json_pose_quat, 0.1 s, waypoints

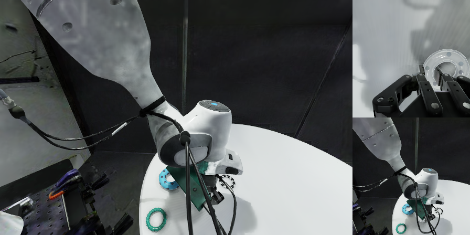R 495 -285 16, -1 -1 -100, 18 98 -1, 24. Camera 254 -417 473, 60 64 -48, 72 -69 -1
{"arm": {"position": [0.495, -0.285, 0.016], "rotation": [0.003, -0.090, -0.996, 0.005], "gripper": 0.024}}

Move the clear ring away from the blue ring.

{"arm": {"position": [0.497, -0.285, 0.015], "rotation": [0.001, -0.088, -0.996, -0.002], "gripper": 0.007}}
